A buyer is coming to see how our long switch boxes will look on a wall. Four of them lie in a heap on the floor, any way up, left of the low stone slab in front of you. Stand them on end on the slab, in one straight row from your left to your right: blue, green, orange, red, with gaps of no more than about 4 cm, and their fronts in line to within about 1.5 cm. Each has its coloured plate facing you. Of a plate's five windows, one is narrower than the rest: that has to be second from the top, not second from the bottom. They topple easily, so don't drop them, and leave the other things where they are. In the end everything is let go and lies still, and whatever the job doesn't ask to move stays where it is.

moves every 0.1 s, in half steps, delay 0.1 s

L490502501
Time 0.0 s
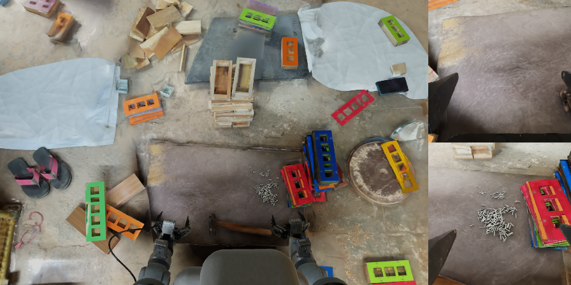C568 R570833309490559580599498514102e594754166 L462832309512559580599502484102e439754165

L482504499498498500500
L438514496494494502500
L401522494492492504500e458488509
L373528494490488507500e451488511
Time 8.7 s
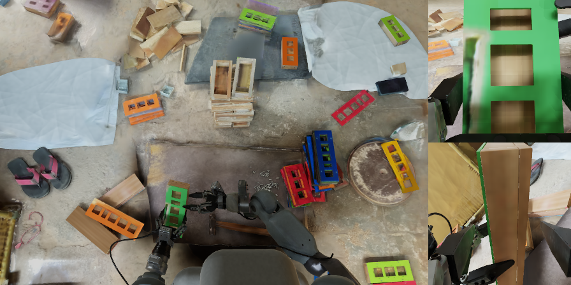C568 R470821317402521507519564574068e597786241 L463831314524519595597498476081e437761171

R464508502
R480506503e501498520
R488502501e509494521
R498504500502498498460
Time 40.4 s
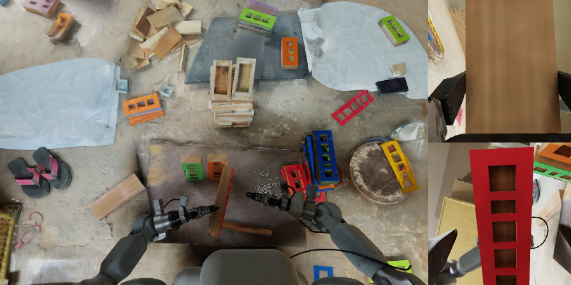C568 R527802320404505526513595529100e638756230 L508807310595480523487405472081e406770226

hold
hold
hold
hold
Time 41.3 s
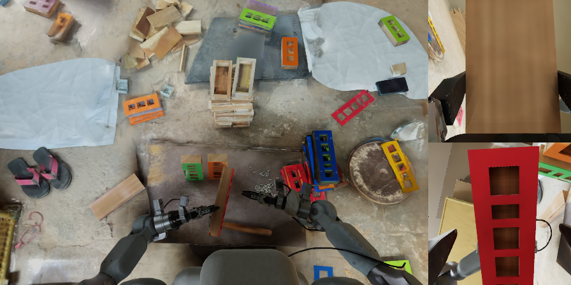C568 R521802322403503525511595529100e636760232 L508807310595480523487405472081e406770226

R457502511
R468504508
R472502506
R476502507e497502522
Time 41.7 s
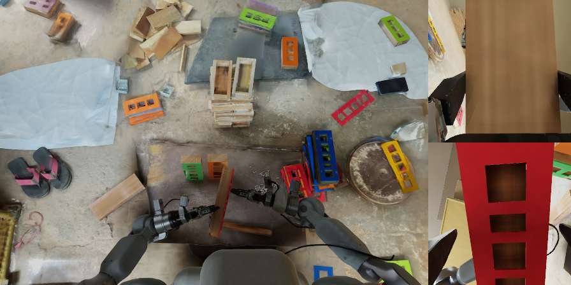C568 R512802324403502525509595529100e632763238 L508807310595480523487405472081e406770226

R474502506e498500526
R480504503
R482504503
R490502503500500500460
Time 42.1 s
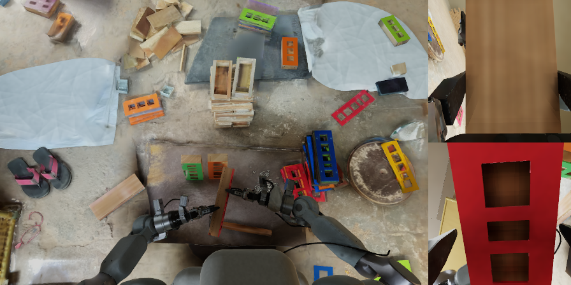C568 R508802325403502525510595529100e632764240 L508807310595480523487405472081e406770226

R496500502500500500460
R500500502500500500460
R500500500500500500460
R500500500500500500460
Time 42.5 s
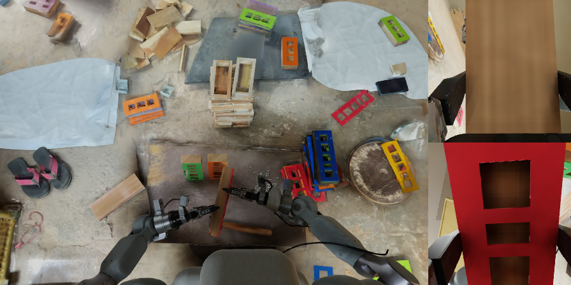C568 R507802325403502525510595529082e631764241 L508807310595480523487405472081e406770226

R500500500500500500460
hold
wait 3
L500500500500500502521
L500500500500500502521
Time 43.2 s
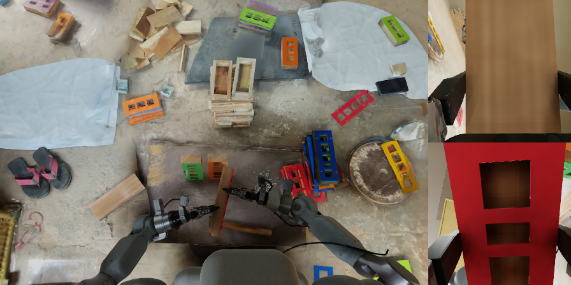C568 R508803325403502525510595529082e631764241 L508807310595481523487405472082e406770226

L498500500500500500518
L496506500500500500506
L498506500
L500504500
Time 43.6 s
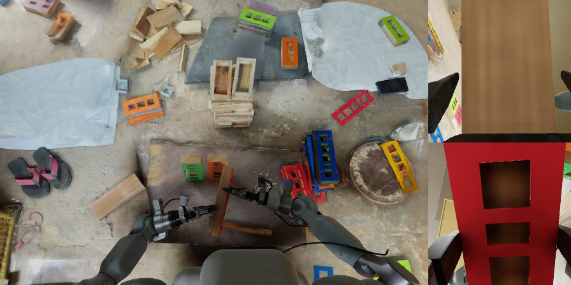C568 R508803325403503525510595529082e631764241 L507807310595480523487405472101e405770226

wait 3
L496502498
L492502498
R500500502504502500490 L463508490
R502504504506506498490e506492504 L435514484
R511514513520520493490e509494481 L413530487501498512500e456456505
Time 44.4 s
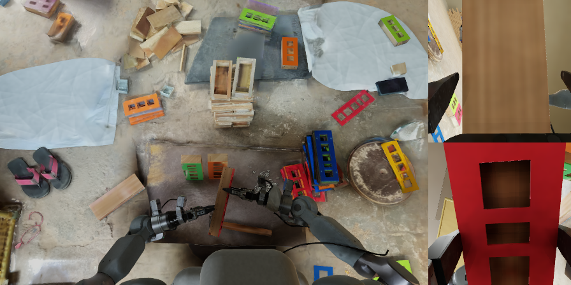C568 R508803326404502527511595530082e631764239 L501808308595479523486405471101e403767226

R519524519531532488490 L403536494503498520500e450450507
R523530517533538484490 L400542506506498530500
R523528519535540482490 L401548518508498540500
R521524519535542480490 L395550526511500547500
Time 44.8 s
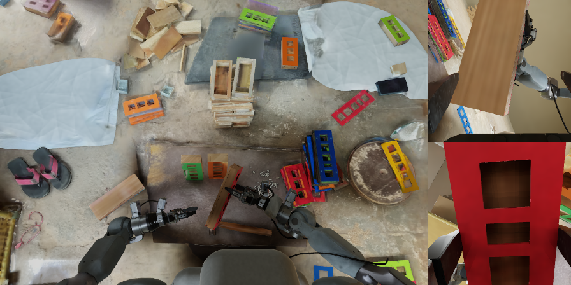C568 R512808330413504549529584546082e631764233 L484815308597495523503405468101e395758227

R521526521533542478490 L396552530511500551500
R523526519530542474490 L398550534513502553500
R523526521530542472490 L402546532513506553500
R523526519526542470490e443538449 L404546534513508551500
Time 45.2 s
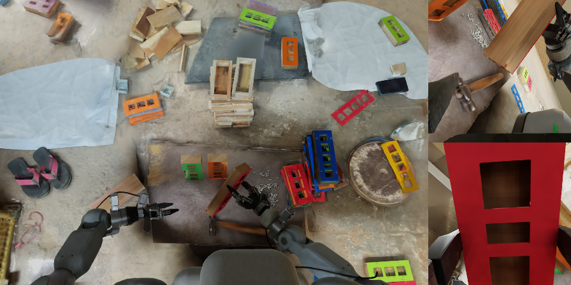C568 R518814336436502576562560550082e624770223 L460829315591535523541419459101e386745229

R523530519522544469490e429544446 L402546534511510551500
R531530520520546467490 L400546534509512552500
R529530520518544465490 L398548534509514552500
R527530520516542465490 L400548536507516550500
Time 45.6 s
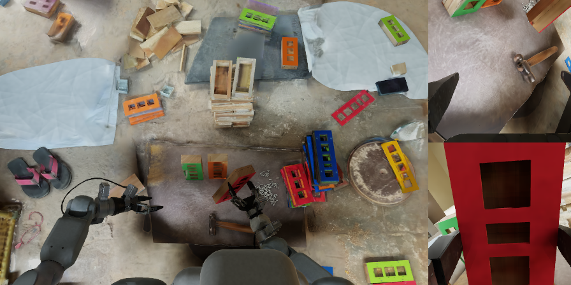C568 R523820340463502593588533534082e609778214 L439840321574565519564443448101e383739234

R527530518514542463490e393538460 L400548534505516550500
R527532520510540465490e396534472 L398548536503516550500
R527536522504540468490 L400548534501518550500
R520530533503528476490 L402548536501520548500
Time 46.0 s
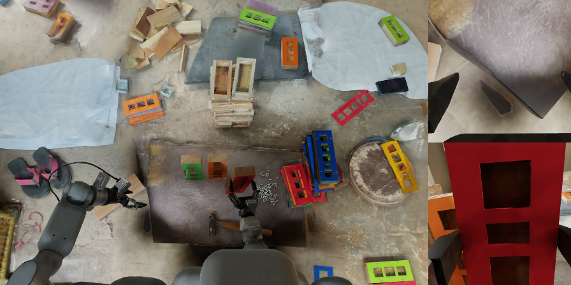C568 R529826344492501600599506508082e592785211 L417851327546588512573470438101e383739241

R511522543503518486490e467520550 L402548536499520548500
R509520556504508492490e490516565 L404548532497520546500
R498516560 L406546532495522546500
R495512552 L417540527492518539500
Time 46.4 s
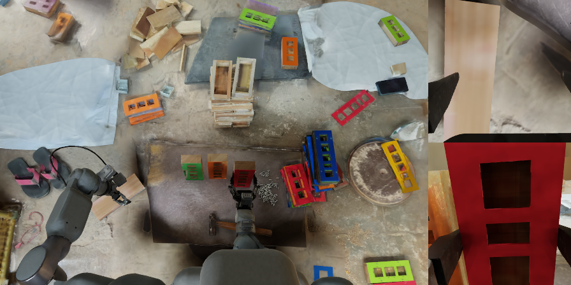C568 R530831355499501600600500501082e585789219 L396862333513599505567495426101e387742251

R499510544 L435534522494514530500
R502504528e511502543 L455520513495508520500
R501500516e518500537 L476510505497504510500
R496494506 L490502503
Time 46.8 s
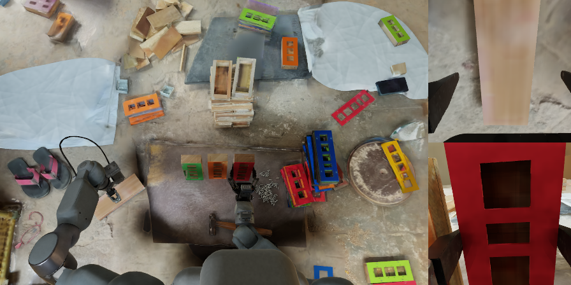C568 R530833361500501600600500500082e585790226 L387866337498600501562502421101e390745258

R496496502
R500496502
R500494502
R500494500
R500494500
R500494502
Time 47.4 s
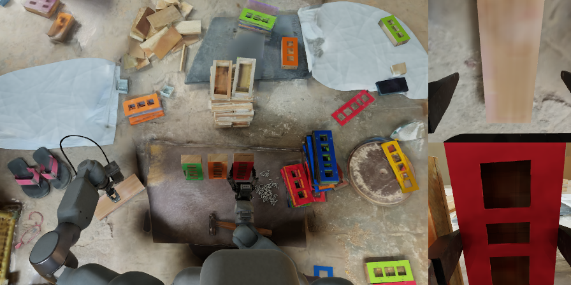C568 R530833361500501600600500500082e585790228 L387866337497600501562502421101e390745259

R500496502
hold
hold
hold
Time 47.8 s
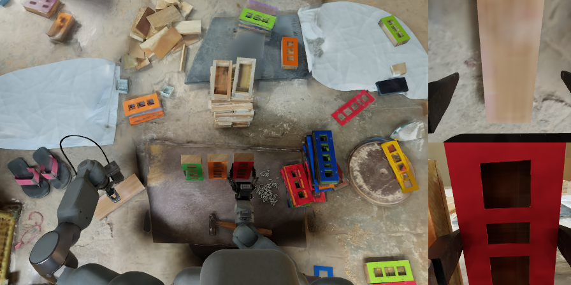C568 R530833361499500600600500501082e585790228 L387866337497600501562502421101e390745259

hold
R500504500
R500510502
R500514504
R498514504e509498521
R498512502e513498523
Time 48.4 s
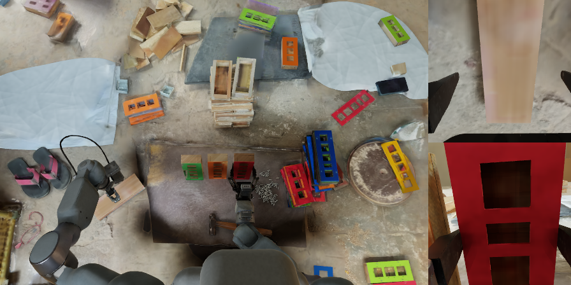C568 R530835361500500600600500500082e586790229 L387866337497600501562502421101e390745259

R498510500
R500510500
R500512500
R500512500
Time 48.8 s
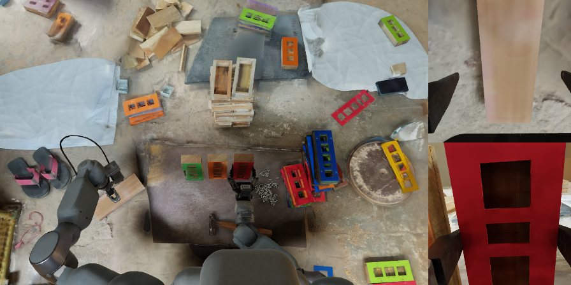C568 R530836362499499600600500501082e587789232 L387866337497600501562502421101e390745259

R500516498e507498516
R500500500500500500490
R500500500
hold
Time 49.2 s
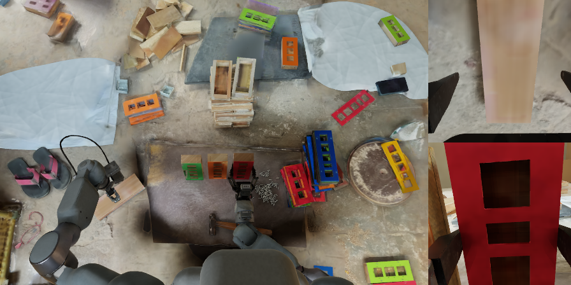C568 R530836362499498600600500501081e587789234 L387866337497600501562502421101e390745259

hold
hold
R500502500500502502516 L500510498
R500502500500502500516 L498518496
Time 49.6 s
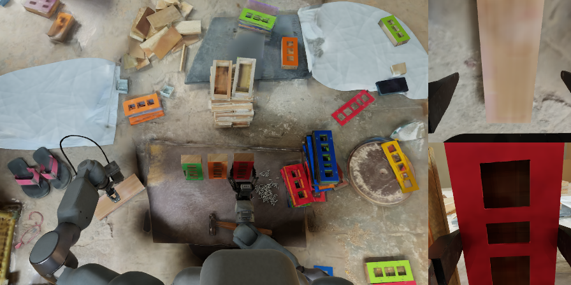C568 R530836362499498600600500501082e588789234 L387867337497600501562502421101e391746259

R500502500500500500514 L496548492498500498500
R502504500498500500505 L493572484
R502504494 L491566485
R501502488e510498507 L489548489
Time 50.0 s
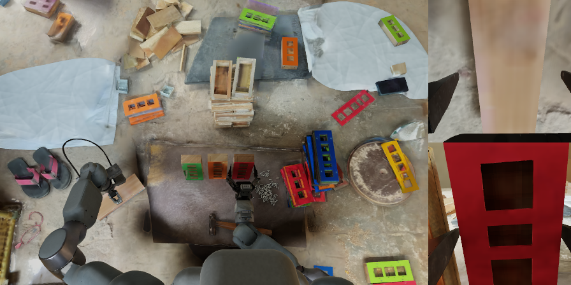C568 R530835362500499600600501500096e588789233 L387878336499600500561501421101e395751262

R501502456e521494485 L492534494
R498500428 L496530496
R499496414496488498500 L494528498
R505492418492480496500 L496526498
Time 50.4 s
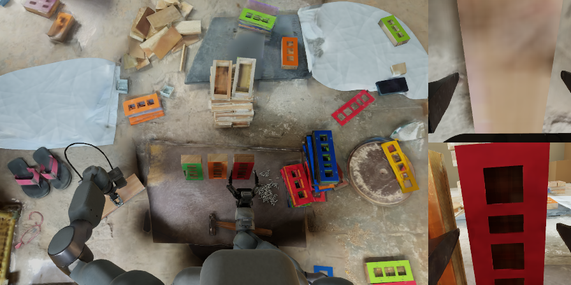C568 R531835353498499600600500502096e593787230 L386883335499600500562501421101e398754264

R518474437490468495500 L496520500
R511462449486458495500 L496516500
R522450463486452495500 L496508500500500500460
R516444465486448495500 L496504500500500500460
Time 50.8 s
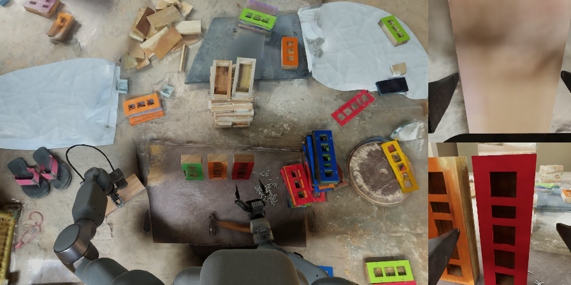C568 R535831339469511595595497531096e620773225 L386887335499600500562501421091e401756265

R520444469488448493505e617388517 L498500502500500500460
R518444471488446495505e597388520 L500500502500500500460
R522448471490448495500 L500500500500500500460
R527450474492450492500 L500500500500500500460
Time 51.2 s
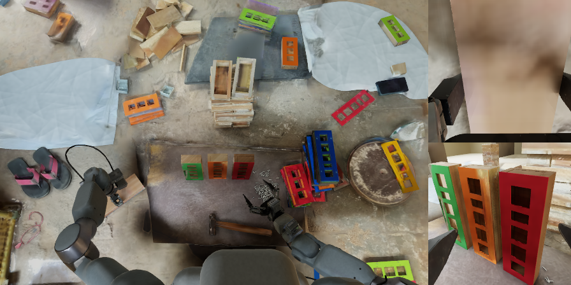C568 R539821332436522574575498566100e641751229 L386887335499600499562500421081e401756266

R523456479492456492500 L502496500
R521464485494464494500 L502490500
R511478491496480498500 L506468496
R510492501498492498500 L509446489
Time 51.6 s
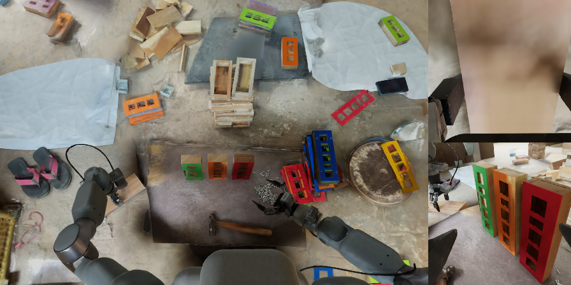C568 R542814328420527554556500583100e649737234 L386885334498600499562500421081e398754264

R504500500 L517424489
R504502504 L527410488
R502502502 L526426492
L522448497
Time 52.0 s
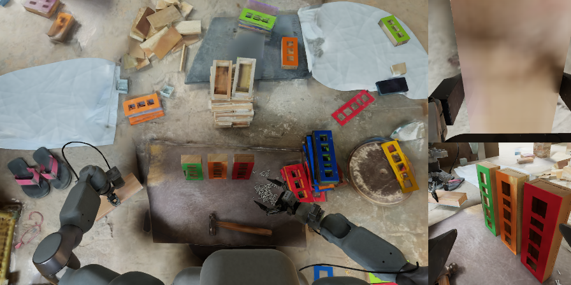C568 R542814328420528553555500584100e649736235 L387871332498600499562501422081e391747257

L516476497
L506490498
L502498498
hold
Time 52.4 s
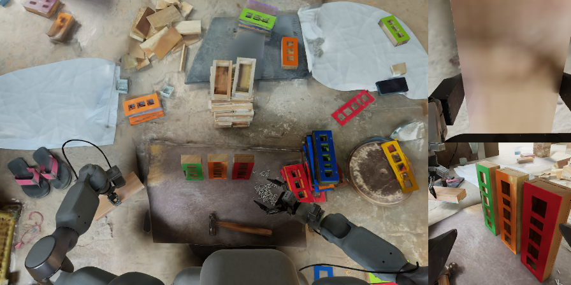C568 R542814328420528553555500584100e649736235 L389867331499600499561500421081e388744255

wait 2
L506494498500500496490
L514492497502500494490
L545476489505504478490
L575462481508506463490
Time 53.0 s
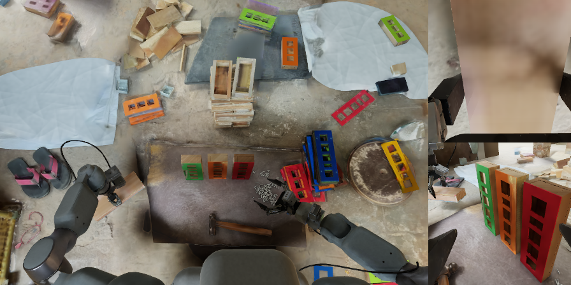C568 R543814328420528553555500584100e649736235 L394864330507600501561496421081e387742252

L589450475509506457490
L600448472509508453490
L604448470509508451490
L600448470511506451490
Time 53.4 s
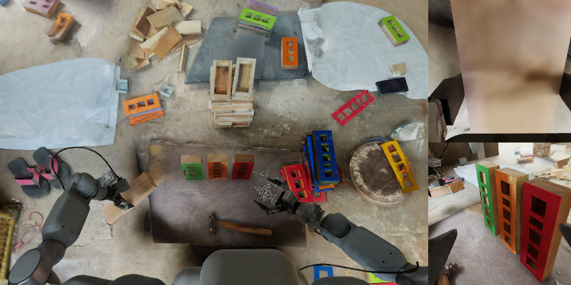C568 R543814328420528553555500584100e649736235 L414853325540591507554483417081e383737244

L598448468511506453490
L598450466511506453490
L600450468511506453490
L596450466511506453490
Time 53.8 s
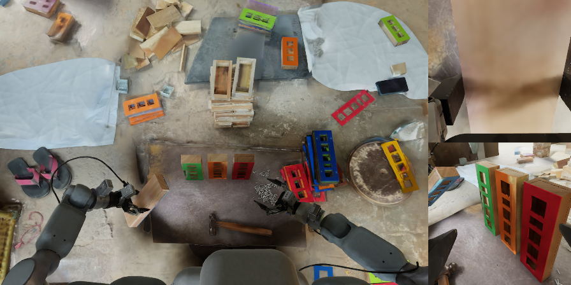C568 R543814328420528553555500584100e649736235 L435842320569571512542473413081e382735238

L581458473510504461490
L567468478508504469490e511528481
L541480487505502482490e509522485
L522488497503500490490
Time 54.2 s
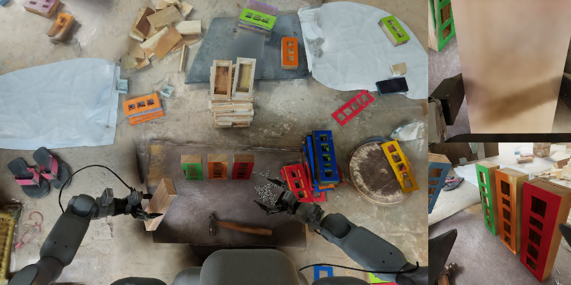C568 R543814328420528553555500584100e649736235 L448836315584553514534470411081e382738235

L508494500
L506496500
hold
L504498502
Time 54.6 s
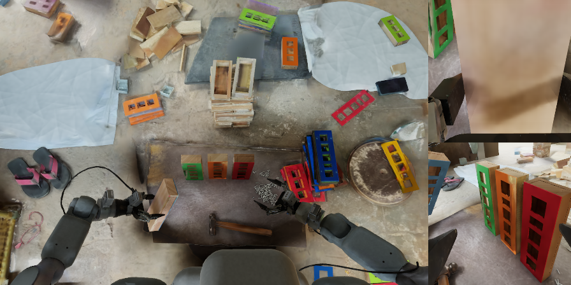C568 R543814328420528553555500584100e649736235 L449835315584552514533470411081e383739235

L504498502
L504498502
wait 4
R494500496504498498500 L498498500502502502490
R488500495506496498500 L496496500
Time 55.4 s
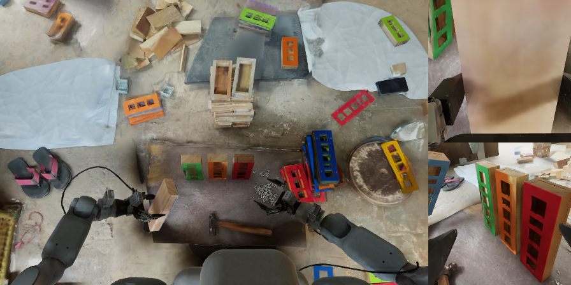C568 R543814328420528553555499584100e649737235 L449835315584552514533470410081e382738235

R455492479517482491493 L488490495513514515490
R424488465531468484493 L481484491524524527490
R403482456539464484488 L479474491528532528490
R399482454541462483491 L483472487528536530490
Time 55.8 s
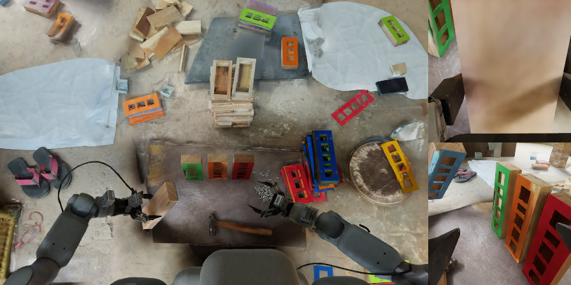C568 R530813322414528542537476590093e647741237 L445833313577563509522487403081e380731234

R395482452543460485487 L479472491528538530490
R395480454545460489491 L481468489526542530490
R395480452544460491487 L481470491524542529490
R397480452546460493491e459560519 L481470491524544527490
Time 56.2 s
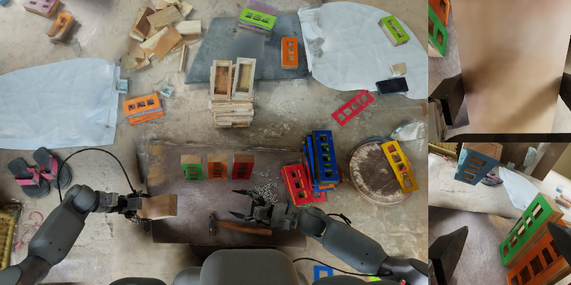C568 R509811312407527525506445583078e641751241 L439828311562578502493508401081e377721234

R397478452548462495491e453562519 L481472489522546527490
R399480454546462497494 L479472489520546527490
R399480452546462501500 L481470491518548525490
R399482454548462503500 L479472489514550525490
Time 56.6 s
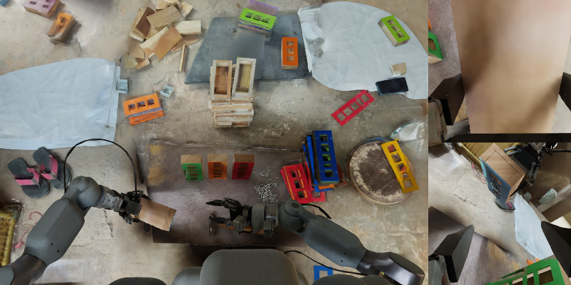C568 R491807304403524509486422561070e633761246 L435824308547588496462516409081e377716235

R403486452546462505500 L479472491511548523490
R403484456547464507500 L482474493511546523490
R420490463538472506500 L486478495509540517490
R434490468530476506500e461510556 L492482494505532512490
